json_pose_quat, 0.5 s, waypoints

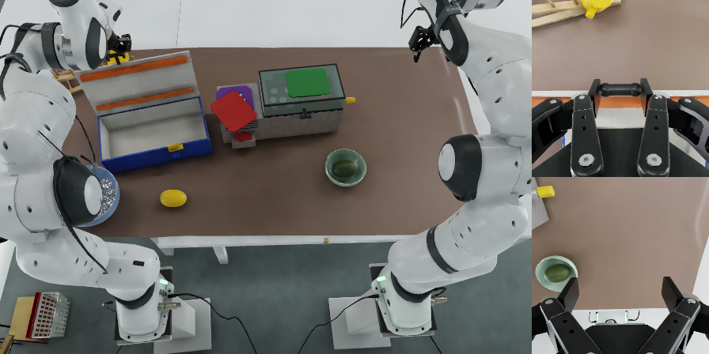R 528 -454 353, -11 -3 -99, -1 -100 3, 87. L 612 459 303, 38 7 -92, 22 -98 1, 43. Camera -230 27 1163, 44 -1 -90, -2 -100 0
{"right": {"position": [0.528, -0.454, 0.353], "rotation": [0.014, 0.998, -0.007, -0.056], "gripper": 0.087}, "left": {"position": [0.612, 0.459, 0.303], "rotation": [0.015, -0.974, -0.110, -0.197], "gripper": 0.043}}

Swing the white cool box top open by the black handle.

{"left": {"position": [0.609, 0.460, 0.302], "rotation": [0.026, -0.973, -0.108, -0.204], "gripper": 0.002}}
